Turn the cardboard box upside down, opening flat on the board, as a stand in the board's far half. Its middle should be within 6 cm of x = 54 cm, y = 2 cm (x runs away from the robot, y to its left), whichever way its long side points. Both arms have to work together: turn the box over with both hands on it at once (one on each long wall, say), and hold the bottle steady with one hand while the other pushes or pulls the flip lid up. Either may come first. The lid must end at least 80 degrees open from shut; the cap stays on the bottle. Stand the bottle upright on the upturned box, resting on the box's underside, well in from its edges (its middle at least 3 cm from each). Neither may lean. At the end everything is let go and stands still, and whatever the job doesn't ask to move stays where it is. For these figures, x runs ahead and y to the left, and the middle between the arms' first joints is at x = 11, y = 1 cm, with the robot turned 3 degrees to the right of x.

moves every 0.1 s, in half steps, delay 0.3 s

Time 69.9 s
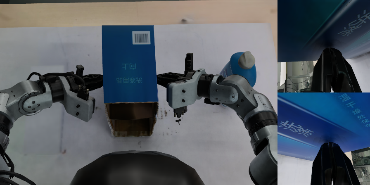C570 R508666318416542534498435576000e554629266 L480668320579545541481582447000e437626264

R467440476514476509500 L544444470511526489500
R463426474528472509500 L544430470525530489500
R463426480537474512500 L541430478536528492500
R467438482546476508500 L543440482542528496500
R467444480548476506500 L541448486544526496500
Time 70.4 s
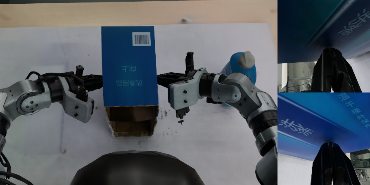C570 R509663317415543531493432573000e557628265 L480665318581544539479584450000e435625263

R467448482548478506500 L539452490546524498500
R465450480548478506500 L539456490546524498500
R465456482546478504500 L539462490544522500500
R465460484546478502500 L539466490544522500500
R467466488546480500500 L540468492544522498500
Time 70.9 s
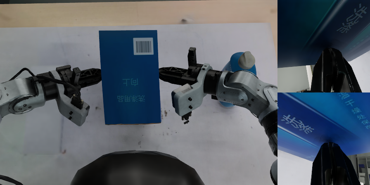C570 R509655317413535536485414549000e561625264 L481656318583536542470593479000e431621261

R466468490546480498500 L542468492546522498500
R466472492546482498500 L540474494546520498500
R466476492546482498500e490512499 L540476494546520500500e508520498
R466480496546484498500 L540478498546518500500
R466484498546486498500 L542482500546518500500
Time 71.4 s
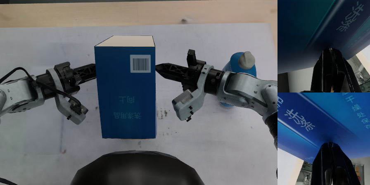C570 R509652318413529540476405518000e563624263 L480652320583529547462592510000e430621259

R466488502546486498500 L542482502548516500500
R466494500544488496500 L540488504548514500500
R466502498542488496500 L538494502546512502500
R468506498540490496500 L540492502544512500500
R464502492530488500500 L536492500534512500500
